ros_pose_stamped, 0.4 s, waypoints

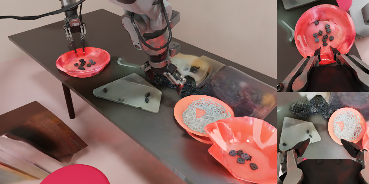R 637 -161 109, 32 11 -94, 31 -95 -1, 100. L 534 314 53, -4 -34 -94, -99 12 0, 29. Camera 234 -652 573, 42 68 -61, 85 -53 0
right_pose: {position: {x: 0.6367, y: -0.1605, z: 0.1093}, orientation: {x: -0.973, y: -0.156, z: -0.169, w: 0.030}}
right_gripper: {position: 0.1000}
left_pose: {position: {x: 0.5341, y: 0.3138, z: 0.0529}, orientation: {x: 0.652, y: -0.737, z: 0.115, w: 0.132}}
left_gripper: {position: 0.0288}

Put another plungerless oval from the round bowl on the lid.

right_pose: {position: {x: 0.6369, y: -0.1598, z: 0.1097}, orientation: {x: -0.973, y: -0.157, z: -0.170, w: 0.029}}
right_gripper: {position: 0.1004}
left_pose: {position: {x: 0.5325, y: 0.3010, z: 0.0194}, orientation: {x: 0.653, y: -0.737, z: 0.115, w: 0.132}}
left_gripper: {position: 0.0296}
